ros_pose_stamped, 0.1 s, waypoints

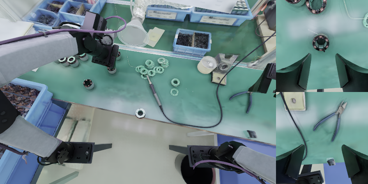R 242 -480 140, 47 -13 -87, -26 -97 0, 86. L 403 165 85, 47 -13 -87, -30 -95 -1, 55. Camera 52 1 556, 39 3 -92, 3 -100 -2
right_pose: {position: {x: 0.2417, y: -0.4800, z: 0.1404}, orientation: {x: 0.959, y: -0.126, z: 0.251, w: 0.034}}
right_gripper: {position: 0.0864}
left_pose: {position: {x: 0.4034, y: 0.1655, z: 0.0852}, orientation: {x: 0.956, y: -0.148, z: 0.251, w: 0.031}}
left_gripper: {position: 0.0553}

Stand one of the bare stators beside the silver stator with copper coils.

right_pose: {position: {x: 0.2410, y: -0.4793, z: 0.1402}, orientation: {x: 0.958, y: -0.133, z: 0.251, w: 0.035}}
left_pose: {position: {x: 0.4105, y: 0.1698, z: 0.0788}, orientation: {x: 0.959, y: -0.143, z: 0.242, w: 0.028}}
left_gripper: {position: 0.0636}
